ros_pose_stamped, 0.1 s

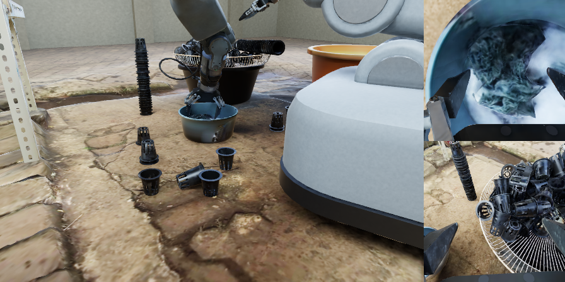R 421 -339 372, 77 20 -60, 26 -97 1, 101. L 413 -43 56, 33 -18 -93, -74 -66 -13, 91. Camera -176 809 402, 50 -78 -39, -84 -54 0
right_pose: {position: {x: 0.4214, y: -0.3391, z: 0.3719}, orientation: {x: -0.886, y: -0.120, z: -0.444, w: 0.054}}
right_gripper: {position: 0.1014}
left_pose: {position: {x: 0.4127, y: -0.0426, z: 0.0561}, orientation: {x: 0.890, y: -0.414, z: 0.190, w: 0.013}}
left_gripper: {position: 0.0913}

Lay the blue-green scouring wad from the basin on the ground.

left_pose: {position: {x: 0.4218, y: -0.0428, z: 0.0293}, orientation: {x: 0.892, y: -0.412, z: 0.187, w: 0.009}}
left_gripper: {position: 0.0905}
